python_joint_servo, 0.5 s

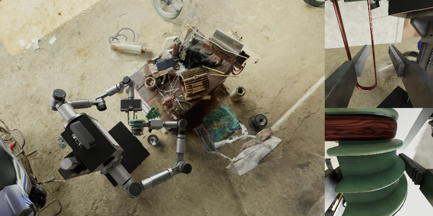R joints -22 70 21 -66 -19 -97 3, 263 -77 445, -75 66 8, 5 -7 100, 60. L joints 44 108 -79 -57 -92 110 73, 247 -15 324, -66 -75 0, -75 66 0, 31. Camera 260 -331 1746, 16 17 -97, 73 -68 0
right.servo_j([-0.381, 1.226, 0.362, -1.152, -0.332, -1.688, 0.048])
right.gripper.move(0.060)
left.servo_j([0.772, 1.886, -1.375, -0.999, -1.604, 1.928, 1.280])
left.gripper.move(0.031)

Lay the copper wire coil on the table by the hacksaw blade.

right.gripper.move(0.019)
left.servo_j([0.788, 1.909, -1.354, -0.997, -1.576, 1.906, 1.279])
